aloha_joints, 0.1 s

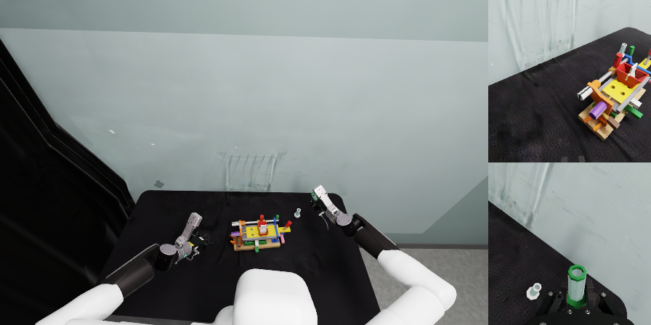R joints 94 57 -116 -84 72 6 -6, 653 -274 231, 85 28 -44, 47 -78 41, 21. L joints -87 89 111 -123 -79 17 4, 432 235 177, 66 -42 -62, -54 -84 0, 13. Camera -79 65 1197, 70 2 -71, 5 -100 3
[-1.524, 1.559, 1.944, -2.139, -1.381, 0.302, 0.073, 0.19, 1.641, 0.999, -2.016, -1.472, 1.248, 0.109, -0.104, 0.30]

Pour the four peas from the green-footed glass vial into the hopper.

[-1.524, 1.559, 1.944, -2.139, -1.381, 0.302, 0.073, 0.19, 1.542, 0.969, -2.007, -1.392, 1.311, 0.005, -0.123, 0.00]
